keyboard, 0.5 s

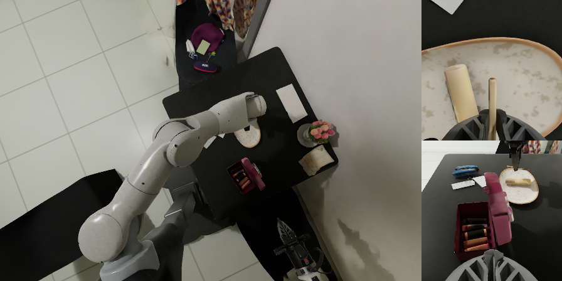R 283 735 -278, -37 50 78, 91 0 43, 0. L 169 879 177, 6 100 6, -20 -5 98, 4. Camera 940, 1 100 7, 100 -1 0

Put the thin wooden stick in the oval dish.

L> d1 f22 q2 l1 x4
